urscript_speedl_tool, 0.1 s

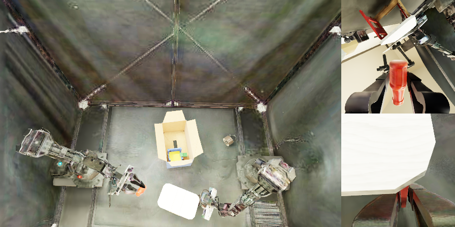R 142 1196 82, -76 58 27, 35 3 93, 4. L -123 1041 114, 86 19 -47, 49 -57 66, 27. Camera 1239, 1 90 44, 100 -1 0

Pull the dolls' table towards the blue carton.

speedl(in_tool([-0.026, -0.006, 0.015, 0.00, 0.00, 0.00]), a=5) # right
rq_move(255) # right
speedl(in_tool([0.102, 0.030, 0.033, -0.04, -0.07, -0.43]), a=5) # left
rq_move(255) # left
